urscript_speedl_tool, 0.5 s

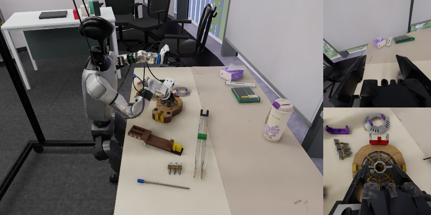R 40 707 1040, 28 75 60, 90 1 -44, 48. L 95 591 1299, 97 14 22, 17 29 -94, 69. Camera 768, 0 59 81, 100 0 0

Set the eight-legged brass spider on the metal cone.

speedl(in_tool([-0.005, -0.001, 0.005, 0.00, 0.08, -0.01]), a=5) # right
rq_move(152) # right
speedl(in_tool([0.000, 0.000, 0.000, 0.00, 0.00, 0.00]), a=5) # left
rq_move(40) # left
